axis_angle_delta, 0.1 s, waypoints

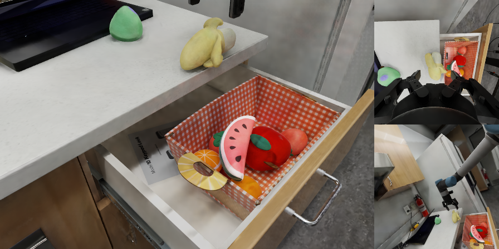R 609 -32 297, 0 0 -100, -100 -5 0, 85. Camera 276 307 442, 58 -49 -65, -65 -76 -1

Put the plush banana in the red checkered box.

position: 0.1 0.7 -2.5; gripper: 8.5
